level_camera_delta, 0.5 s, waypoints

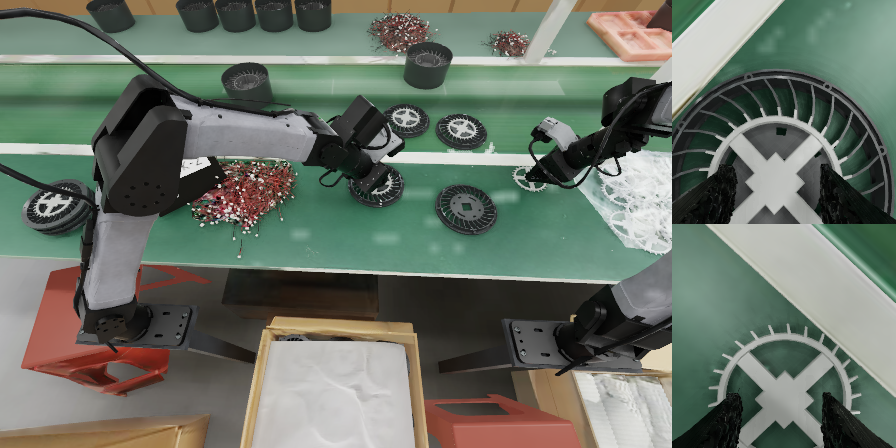R 463 531 441, -25 92 31, 79 1 62, 42. L 83 520 431, 50 80 34, 57 0 -82, 43. Camera 557, -2 86 50, 100 3 0

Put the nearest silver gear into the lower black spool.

R500505500499500500501 L499506501500500500499
